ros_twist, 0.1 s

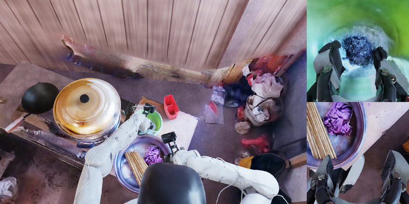R 359 -63 232, 34 16 -93, 43 -90 0, 89. L 592 102 25, 35 -12 -93, -35 -94 0, 52. Camera 65 33 1341, 47 3 -88, 11 -99 2

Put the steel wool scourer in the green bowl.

right_twist: {linear: {x: 0.000, y: 0.000, z: 0.000}, angular: {x: 0.00, y: 0.00, z: 0.00}}
right_gripper: {position: 0.090}
left_twist: {linear: {x: -0.087, y: 0.020, z: 0.167}, angular: {x: 0.02, y: 0.04, z: 0.03}}
left_gripper: {position: 0.053}
